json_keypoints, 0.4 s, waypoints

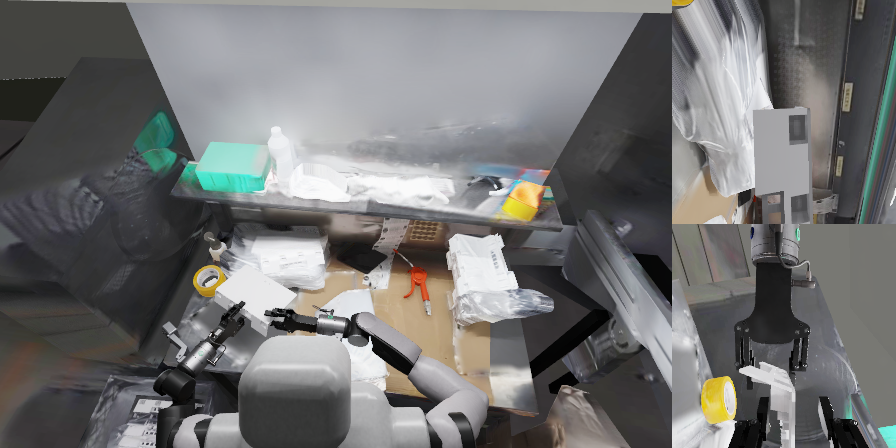R 340 158 578, 18 98 2, 18 -5 98, 40. L 376 252 553, 85 -49 -20, 20 -5 98, 42. Camera -97 -54 1542, 63 2 -78, -1 -100 -3
{"right": {"points": [318.6, 39.9, 575.8, 334.2, 159.6, 548.9, 345.1, 156.4, 607.6]}, "left": {"points": [274.6, 311.1, 577.3, 382.7, 250.7, 583.5, 370.0, 253.8, 522.7]}}

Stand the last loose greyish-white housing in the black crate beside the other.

{"right": {"points": [316.4, 27.6, 574.8, 332.1, 147.2, 547.6, 343.1, 144.2, 606.2]}, "left": {"points": [274.6, 311.2, 577.1, 378.4, 251.8, 562.9, 374.3, 252.8, 543.3]}}
